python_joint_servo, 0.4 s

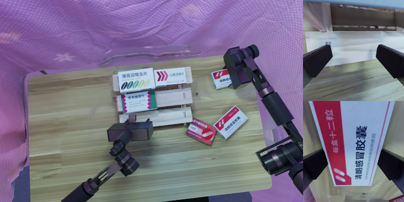R joints -47 94 -113 42 12 -84 -80, 625 -342 16, 0 -1 -100, -99 -15 0, 75. L joints -98 -95 146 -99 8 84 -54, 457 75 67, 38 -22 -90, -7 -97 21, 80. Camera 323 35 1099, 21 -2 -98, -10 -99 0
right.servo_j([-0.823, 1.647, -1.974, 0.728, 0.208, -1.459, -1.395])
right.gripper.move(0.075)
left.servo_j([-1.704, -1.665, 2.550, -1.731, 0.139, 1.470, -0.949])
left.gripper.move(0.080)

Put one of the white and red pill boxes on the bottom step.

right.servo_j([-0.826, 1.644, -1.972, 0.756, 0.207, -1.487, -1.393])
right.gripper.move(0.069)
left.servo_j([-1.699, -1.662, 2.548, -1.728, 0.135, 1.468, -0.949])
